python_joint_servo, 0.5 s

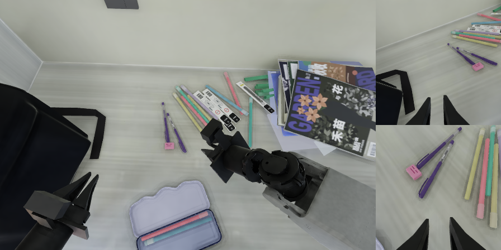R joints -16 -42 55 112 -36 -41 -2, 456 -3 74, 43 56 -70, 81 -59 2, 23. L joints -45 53 -9 -134 26 11 -25, 349 241 159, 90 -20 -39, -29 -93 -21, 14. Camera 304 37 550, 41 3 -91, 6 -100 -1
right.servo_j([-0.278, -0.734, 0.954, 1.960, -0.627, -0.713, -0.028])
right.gripper.move(0.023)
left.servo_j([-0.791, 0.929, -0.152, -2.344, 0.459, 0.184, -0.445])
left.gripper.move(0.014)

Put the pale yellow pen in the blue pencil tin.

right.servo_j([-0.255, -0.504, 0.859, 1.766, -0.716, -0.734, -0.297])
right.gripper.move(0.024)
